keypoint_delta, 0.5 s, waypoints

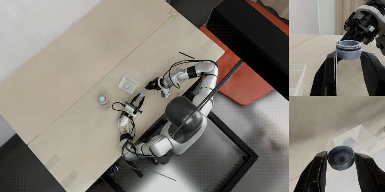R 23 1336 448, -71 70 3, -50 -48 -72, 30. L -13 1301 376, 56 -20 81, 82 -1 -57, 25. Camera 1392, 0 96 28, 100 0 0

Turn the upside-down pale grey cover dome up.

R502526501482482486525525519 L500500500479500514521499485
